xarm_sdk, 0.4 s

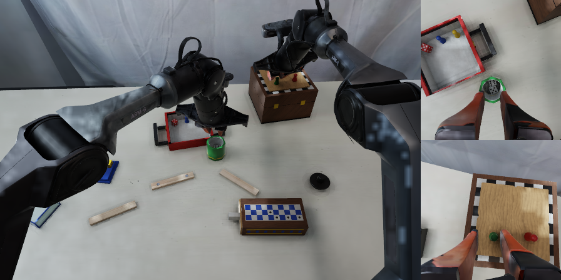R 578 -225 144, 50 9 -86, 21 -98 2, 25. L 413 -48 105, 32 -10 -94, -29 -96 0, 20. Camera -75 -37 592, 68 0 -73, -3 -100 -3
right.set_servo_cartesian([578.1, -225.0, 144.5, 178.9, -30.5, 12.8])
right.set_gripper_position(210)
left.set_servo_cartesian([412.7, -47.6, 104.9, 179.7, -19.7, -16.6])
left.set_gripper_position(166)

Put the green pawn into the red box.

right.set_servo_cartesian([578.3, -228.1, 130.6, 179.6, -29.6, 12.8])
right.set_gripper_position(218)
left.set_servo_cartesian([411.5, -47.6, 113.9, 179.3, -19.4, -16.5])
left.set_gripper_position(160)
